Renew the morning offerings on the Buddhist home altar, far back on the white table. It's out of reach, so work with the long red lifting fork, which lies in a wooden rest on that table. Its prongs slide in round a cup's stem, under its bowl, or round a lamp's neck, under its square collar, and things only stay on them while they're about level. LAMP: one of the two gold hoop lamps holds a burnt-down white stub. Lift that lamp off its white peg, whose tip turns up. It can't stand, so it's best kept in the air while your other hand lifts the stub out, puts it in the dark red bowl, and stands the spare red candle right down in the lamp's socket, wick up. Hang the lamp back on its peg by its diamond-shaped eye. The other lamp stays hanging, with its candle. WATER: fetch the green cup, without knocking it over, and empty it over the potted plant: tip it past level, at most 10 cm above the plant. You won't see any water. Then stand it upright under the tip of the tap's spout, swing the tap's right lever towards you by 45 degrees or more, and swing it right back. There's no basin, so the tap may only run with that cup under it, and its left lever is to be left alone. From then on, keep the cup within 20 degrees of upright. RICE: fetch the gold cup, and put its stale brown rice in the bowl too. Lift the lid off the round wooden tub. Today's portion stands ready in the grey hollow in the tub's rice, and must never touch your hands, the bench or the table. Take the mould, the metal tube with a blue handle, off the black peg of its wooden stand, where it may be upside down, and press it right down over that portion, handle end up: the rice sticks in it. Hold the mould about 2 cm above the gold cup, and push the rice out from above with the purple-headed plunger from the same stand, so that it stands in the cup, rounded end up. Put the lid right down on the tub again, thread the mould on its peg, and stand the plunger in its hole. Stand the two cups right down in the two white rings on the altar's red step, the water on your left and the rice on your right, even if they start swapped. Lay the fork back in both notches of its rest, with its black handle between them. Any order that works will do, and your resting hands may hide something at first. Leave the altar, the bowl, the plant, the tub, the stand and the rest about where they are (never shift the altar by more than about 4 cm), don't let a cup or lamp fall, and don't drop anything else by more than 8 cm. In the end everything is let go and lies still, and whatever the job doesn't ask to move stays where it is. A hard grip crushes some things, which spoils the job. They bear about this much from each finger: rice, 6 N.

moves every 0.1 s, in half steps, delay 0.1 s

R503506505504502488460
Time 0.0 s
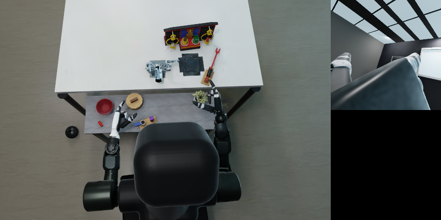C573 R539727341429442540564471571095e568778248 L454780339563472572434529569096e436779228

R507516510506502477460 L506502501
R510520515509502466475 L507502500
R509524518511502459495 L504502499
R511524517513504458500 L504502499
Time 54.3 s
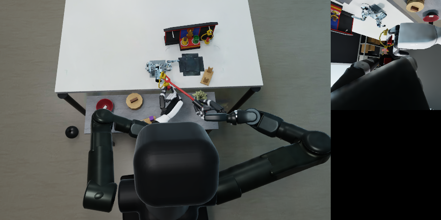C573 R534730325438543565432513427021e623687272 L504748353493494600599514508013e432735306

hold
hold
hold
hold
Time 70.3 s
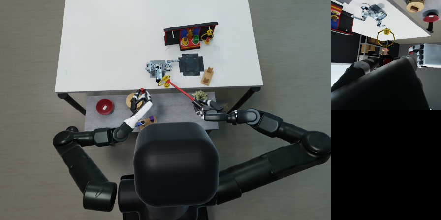C573 R534730325438543565432513427021e623687272 L475745344498512599600499502013e398740285

L575508468515498516494
L577506490513498513494
L573514510513496516494e600474576
L564508518514496517494
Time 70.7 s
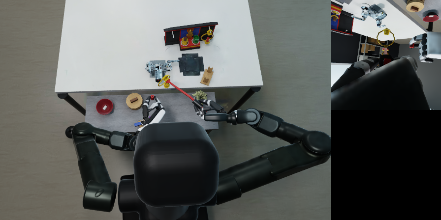C573 R534730325438543565432513427021e623687272 L487749342491502600599511509013e413742295

L550500522508500509494
L530500528
L517500530502500503494
L509500521
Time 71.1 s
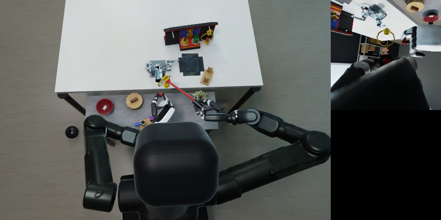C573 R534730325438543565432513427021e623687272 L494750346490498600598516510013e423740301

L505498518e505478516
L502500518e503476515
L500496519
L498498518
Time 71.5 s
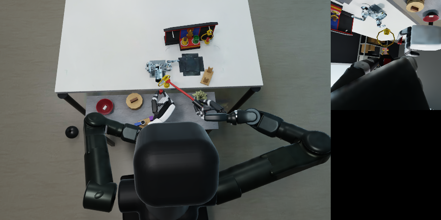C573 R534730325438543565432513427021e623687272 L494749349490497599598515510013e423737303

L499500517
L499500517
L500500514
L498500508
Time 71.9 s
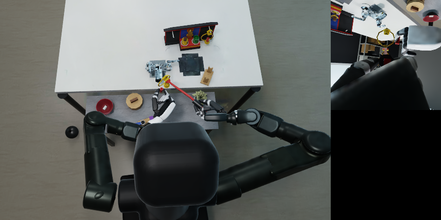C573 R534730325438543565432513427021e623687272 L495749352491497600598515509013e423736304

L501500504
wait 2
L509498511
L516492518
L518488524
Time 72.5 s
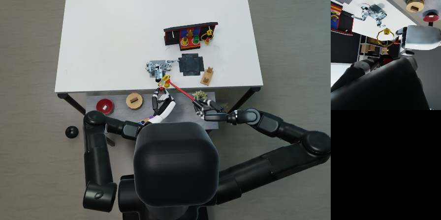C573 R534730325438543565432513427021e623687272 L495750354490498599598517510013e424735305

L520486523
L515490516
L513492513
L512496514
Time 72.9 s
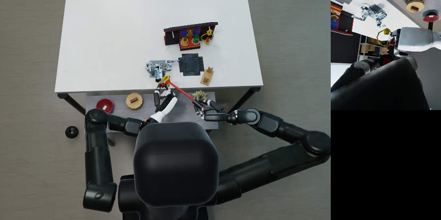C573 R534730325438543565432513427021e623687272 L497748357490498600598516510013e426733306

L512496514e513484513
L508496509e512484511
L509498506
L508506505
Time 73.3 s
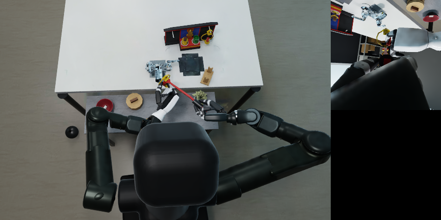C573 R534730325438543565432513427021e623687272 L499747359491498600598515510013e428732307

L507512503
L506510501
L503506501
L503502498
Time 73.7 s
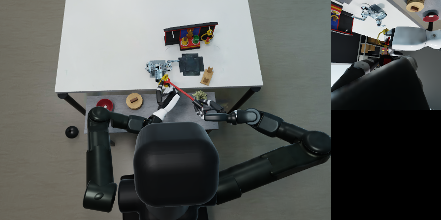C573 R534730325438543565432513427021e623687272 L500748360490497599598516510013e429732308

L503500498
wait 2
L506504501
L507508503
L506510506
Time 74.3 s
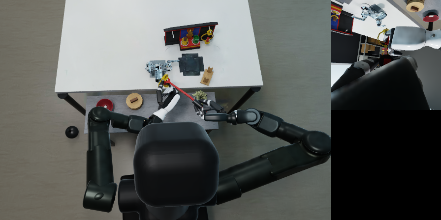C573 R534730325438543565432513427021e623687272 L500749361490497599598515510013e429732308

L505512504501502502494
L505512504
L505512504
L505512504
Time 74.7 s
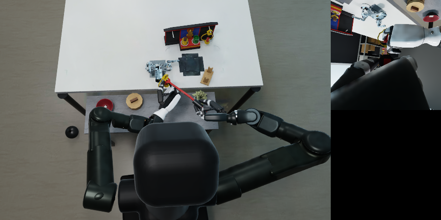C573 R534730325438544566432513428021e623687272 L501750362491496600598516509013e430733308

L504512502
L500510500
L500508500
L500504500
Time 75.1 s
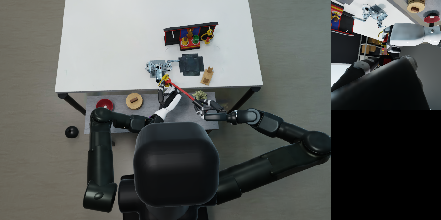C573 R534730325439544566432513428021e623687272 L502751362491496600598516509013e431733307

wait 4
L497504499499498498494
L494506499
L494506499
L494504499
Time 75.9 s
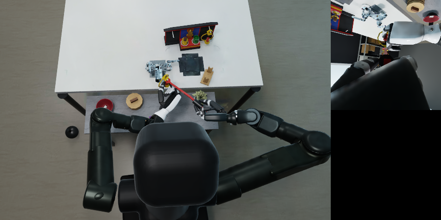C573 R534730325438544565432513428021e623687272 L502753362491497600598516509013e431734307

L494502499
L496502501
hold
hold
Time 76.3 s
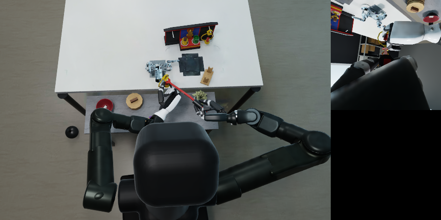C573 R534730325438544565432513428021e623687272 L502753362491497600598515509013e431734307

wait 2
L499500498500498500519
L500500500500498500519
L500500500500498500513
hold
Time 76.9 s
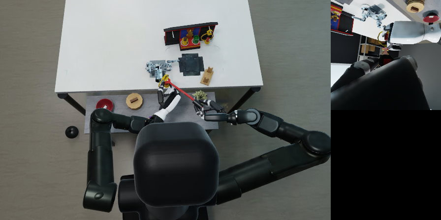C573 R534730325438544565432513428021e623687272 L501753362491497600598515510018e431735307

hold
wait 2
L502498489
L505496478
L506498465
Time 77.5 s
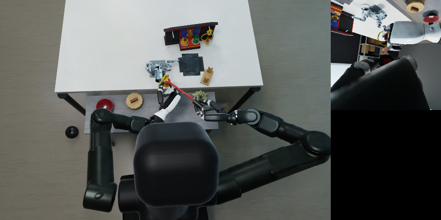C573 R534730325438544565432513428021e623687272 L501752360489496599598515511019e431735306

L506500462
L505502468
L504502473
L504502476
